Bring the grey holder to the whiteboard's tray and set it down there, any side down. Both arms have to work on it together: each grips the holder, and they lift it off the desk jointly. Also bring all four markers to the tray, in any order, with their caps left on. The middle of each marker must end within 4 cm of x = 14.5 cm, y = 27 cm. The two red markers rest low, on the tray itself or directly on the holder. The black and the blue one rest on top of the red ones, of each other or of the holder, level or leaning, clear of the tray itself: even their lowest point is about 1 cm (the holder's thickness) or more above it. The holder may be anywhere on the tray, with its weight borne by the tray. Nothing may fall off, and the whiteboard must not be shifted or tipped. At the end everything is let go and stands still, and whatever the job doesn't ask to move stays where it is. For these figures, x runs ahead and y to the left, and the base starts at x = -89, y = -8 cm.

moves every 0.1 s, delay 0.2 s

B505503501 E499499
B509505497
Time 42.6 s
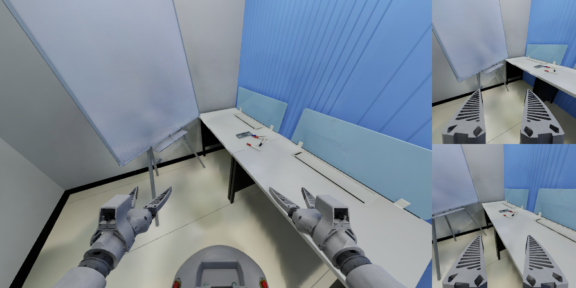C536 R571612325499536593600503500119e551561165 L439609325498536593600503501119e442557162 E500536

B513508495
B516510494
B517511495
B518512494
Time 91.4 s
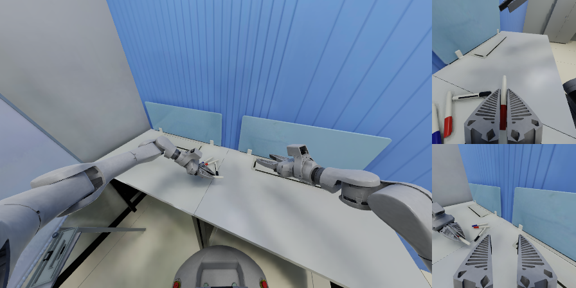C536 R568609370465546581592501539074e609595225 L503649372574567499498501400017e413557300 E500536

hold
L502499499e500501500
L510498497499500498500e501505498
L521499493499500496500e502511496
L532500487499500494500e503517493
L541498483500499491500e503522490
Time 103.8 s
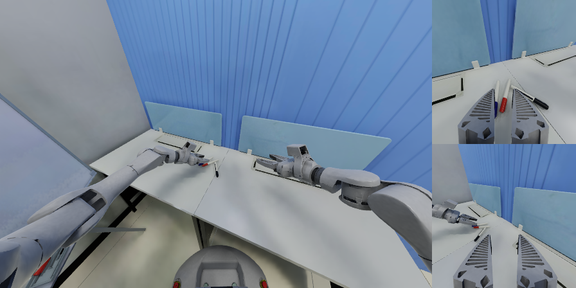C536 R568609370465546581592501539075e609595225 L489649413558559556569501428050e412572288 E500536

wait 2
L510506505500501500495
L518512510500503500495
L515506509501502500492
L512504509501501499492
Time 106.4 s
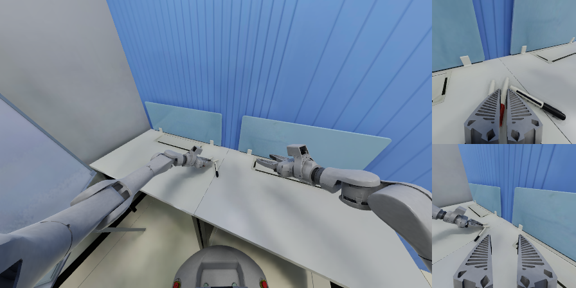C536 R568609370465546581592501539075e609595225 L497661418561559554566500425017e425573297 E500536

L500501499500500500506
hold
hold
hold
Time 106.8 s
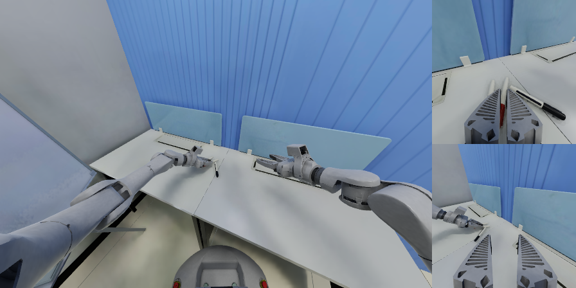C536 R568609370465546581592501539075e609595225 L497661418560559554566500425016e424572297 E500536

hold
L500490500
L500480500
L500466501
L500456502
L500471502
L500488502
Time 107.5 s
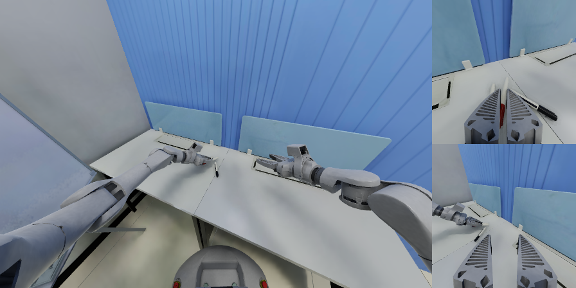C536 R568609370465546581592501539075e609595225 L497651417560560553566500425016e420571296 E500536

L501495502
L502494502
L502494502
L501495501
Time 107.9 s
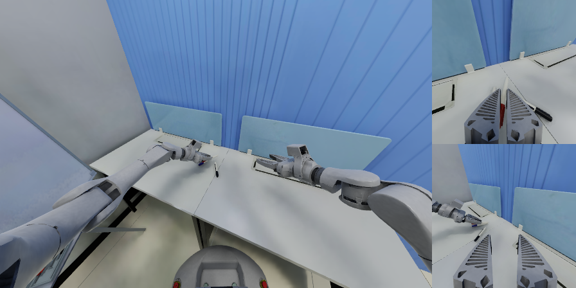C536 R568609370465546581592501539075e609595225 L497649417560560553566500425016e418570295 E500536

L500497501
hold
hold
hold
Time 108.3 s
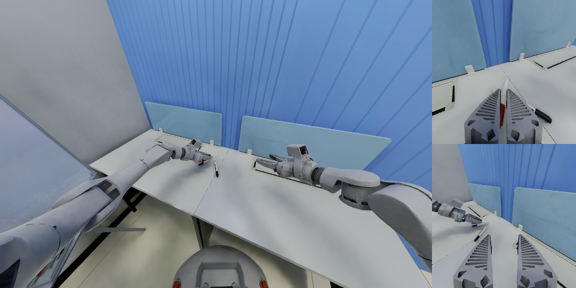C536 R568609370465546581592501539075e609595225 L497648417560559553566500425016e418571295 E500536

L503500499e501501499
L509500495500500497500e501506496
L519500489500501494500e502512491
L528501482500501492500e504519486
L534499476500501490500e504525480
L535499472499500488500e505530474
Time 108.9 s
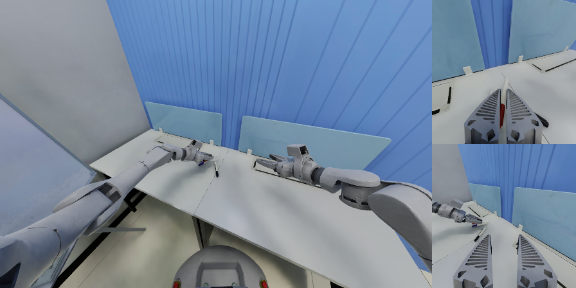C536 R568609370465546581592501539075e609595225 L503647415564555554566496425016e419575291 E500536

L532498470499498487500e506534467
L526497468500496486500e507536460
L515497467499494485500e507536452
L502497468499491485500e508535445
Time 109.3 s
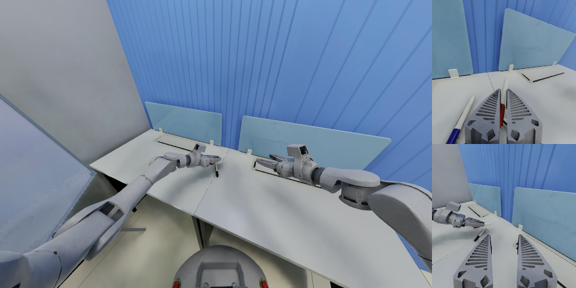C536 R568609370465546581592501539075e609595225 L514642406571541557567483428016e421586279 E500536

L487499469499488486500e509533437
L469503467498486488500e510528430
L451509465497483490500e511522423
L435515461497481492500e512515418
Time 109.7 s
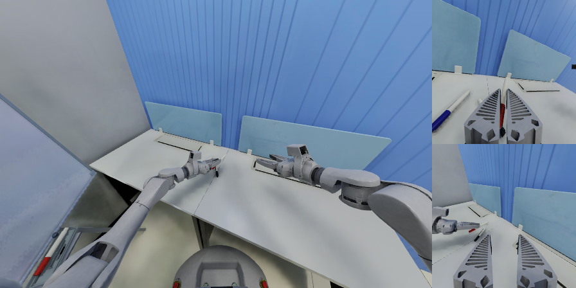C536 R568609370465546581592501539075e609595225 L507638396567527569574468440016e424598256 E500536

L420521454496479496500e513506414
L407525445495478499500e514496412
L398526435494478503500e515486412
L393525424493478507500e516476414
